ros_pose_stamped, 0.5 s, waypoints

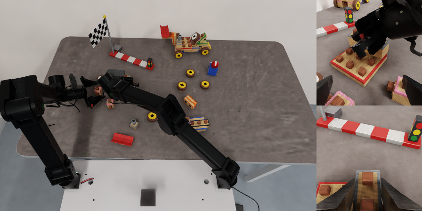R 492 129 57, 85 -11 -51, -12 -99 1, 31. L 408 246 70, 45 -83 -34, -88 -47 0, 88. Camera -142 -32 836, 52 -1 -86, 0 -100 1
right_pose: {position: {x: 0.4924, y: 0.1288, z: 0.0566}, orientation: {x: 0.867, y: -0.049, z: 0.495, w: 0.033}}
right_gripper: {position: 0.0312}
left_pose: {position: {x: 0.4082, y: 0.2458, z: 0.0703}, orientation: {x: 0.703, y: -0.421, z: 0.492, w: 0.293}}
left_gripper: {position: 0.0875}

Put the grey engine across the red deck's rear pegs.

right_pose: {position: {x: 0.4828, y: 0.1249, z: 0.0265}, orientation: {x: 0.884, y: -0.028, z: 0.464, w: 0.043}}
right_gripper: {position: 0.0000}
left_pose: {position: {x: 0.4081, y: 0.2457, z: 0.0704}, orientation: {x: 0.703, y: -0.421, z: 0.492, w: 0.293}}
left_gripper: {position: 0.0878}
